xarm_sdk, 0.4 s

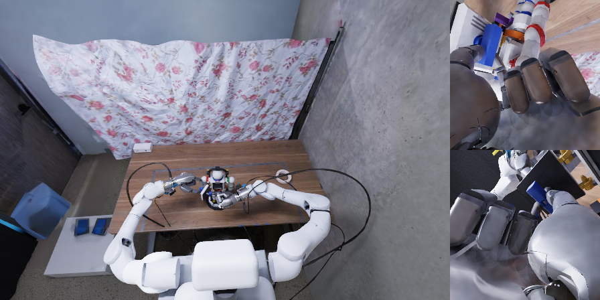R 426 57 236, 52 85 0, 85 -52 -4, 13, tips -41 -144 233, -42 -168 237, -20 -140 138, -1 -142 133, 16 -149 128. L 459 112 250, -30 -63 -72, 90 -44 1, 9, tips -79 152 209, -80 176 215, -43 152 124, -25 150 119, -8 162 111. Camera -118 13 1284, 65 -4 -76, -6 -100 1
right.set_servo_cartesian([426.0, 56.9, 235.6, -84.1, -87.9, -37.5])
right.set_gripper_position(116)
right.move_thumb(-41.1, -144.1, 232.7)
right.move_index(-42.1, -167.8, 237.0)
right.move_middle(-19.6, -140.0, 138.0)
right.move_ring(-0.9, -141.8, 133.2)
right.move_little(16.1, -149.3, 128.0)
left.set_servo_cartesian([459.1, 111.7, 249.8, 179.2, 44.0, 63.2])
left.set_gripper_position(84)
left.move_thumb(-78.6, 152.4, 209.3)
left.move_index(-80.1, 176.0, 215.4)
left.move_middle(-42.9, 152.4, 123.9)
left.move_ring(-25.0, 150.1, 118.6)
left.move_little(-8.5, 161.7, 111.4)

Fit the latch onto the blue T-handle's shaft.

right.set_servo_cartesian([430.6, 65.1, 235.8, -81.3, -88.0, -40.2])
right.set_gripper_position(0)
right.move_thumb(-41.3, -143.9, 232.8)
left.set_gripper_position(0)
left.move_thumb(-79.0, 151.7, 209.7)
left.move_index(-80.0, 175.7, 215.3)
left.move_middle(-42.8, 152.4, 124.1)
